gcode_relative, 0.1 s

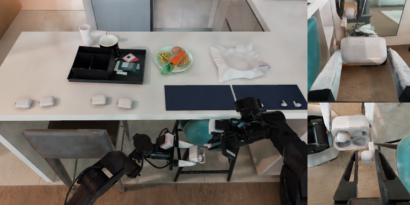R 352 -191 72, 9 60 -79, 99 -13 2, 23. L 338 -131 31, -7 -100 6, -100 7 1, 59. Camera 1 2 749, 62 1 -79, 4 -100 1

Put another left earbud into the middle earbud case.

T1 G91 G1 X-1.0 Y2.3 Z-1.8 A-0.4 B-0.1 C0.7 S0.0
T2 G91 G1 X0.0 Y0.0 Z0.0 A0.0 B0.0 C0.0 S19.1
